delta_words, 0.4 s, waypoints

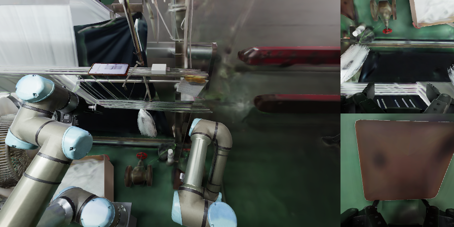R 131 1326 368, 0 100 7, 22 -7 97, 65. L -365 543 462, 0 88 48, -100 -3 4, 88. Camera 1341, -2 77 63, 100 2 0

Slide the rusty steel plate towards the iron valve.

R left 25 away 6 tipleft 1 open 1
